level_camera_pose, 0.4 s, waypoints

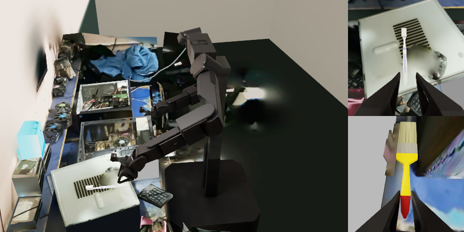R -194 1274 1749, -68 72 -13, -21 -1 98, 24. L -237 1074 1084, -62 78 -3, -8 -2 100, 36. Base. Camera 1324, 0 56 83, 100 0 0
R452819687432572487479499598024 L441768521438578497492498600036 B500500500

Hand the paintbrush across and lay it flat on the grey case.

R455794688430571488482499598000 L440766543440578517525498597052 B500500501
